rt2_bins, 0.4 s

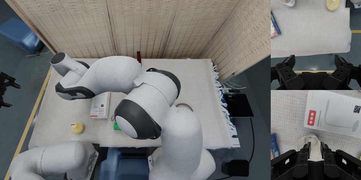R 387 283 133, -2 -2 -100, -97 -25 2, 23. L 246 529 333, 0 0 -100, -100 -1 0, 85. Camera 79 -67 884, 40 2 -91, 7 -100 1

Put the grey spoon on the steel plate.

0 97 57 127 128 129 215 187 128 128 128 128 128 128 0
